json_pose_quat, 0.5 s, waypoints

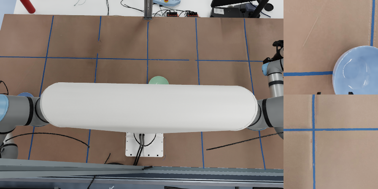R 469 -857 187, 0 -9 -100, -3 -100 9, 88. L 203 946 119, 0 -21 -98, 0 -98 21, 47. Camera -232 15 1626, 32 1 -95, 2 -100 0
{"right": {"position": [0.469, -0.857, 0.187], "rotation": [0.046, 0.999, -0.013, 0.003], "gripper": 0.088}, "left": {"position": [0.203, 0.946, 0.119], "rotation": [0.105, 0.995, 0.002, -0.001], "gripper": 0.047}}

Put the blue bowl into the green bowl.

{"left": {"position": [0.218, 0.943, 0.094], "gripper": 0.040}}
